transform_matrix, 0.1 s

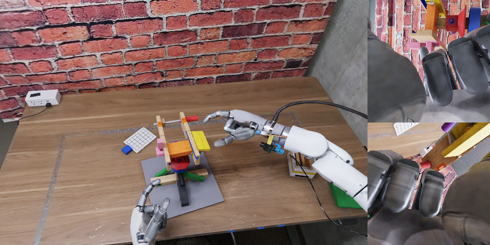R 510 -99 238, -16 86 -49, -99 -12 11, 87, tips -71 -117 231, -70 -220 231, -26 -147 133, -5 -150 127, 11 -158 120. L 349 71 212, 40 -81 42, 87 20 -45, 75, tips -84 126 218, -84 215 217, -34 149 119, -14 153 120, 4 157 115. Camera 41 66 873, 64 -10 -76, -15 -99 0
right matrix: -0.034 -0.987 -0.156 0.510 -0.497 -0.118 0.859 -0.099 -0.867 0.107 -0.487 0.238; gripper: 0.087; thumb: -0.071 -0.117 0.231; index: -0.070 -0.220 0.231; middle: -0.026 -0.147 0.133; ring: -0.005 -0.150 0.127; little: 0.011 -0.158 0.120
left matrix: -0.280 0.871 0.403 0.349 -0.543 0.202 -0.815 0.071 -0.791 -0.447 0.417 0.212; gripper: 0.075; thumb: -0.084 0.126 0.218; index: -0.084 0.215 0.217; middle: -0.034 0.149 0.119; ring: -0.014 0.153 0.120; little: 0.004 0.157 0.115

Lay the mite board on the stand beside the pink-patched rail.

right matrix: -0.034 -0.987 -0.155 0.510 -0.497 -0.118 0.860 -0.100 -0.867 0.107 -0.487 0.237; gripper: 0.090; index: -0.069 -0.219 0.231; middle: -0.026 -0.147 0.132
left matrix: -0.292 0.863 0.412 0.372 -0.450 0.256 -0.856 0.085 -0.844 -0.435 0.314 0.204; gripper: 0.078; index: -0.084 0.214 0.217; middle: -0.034 0.149 0.120
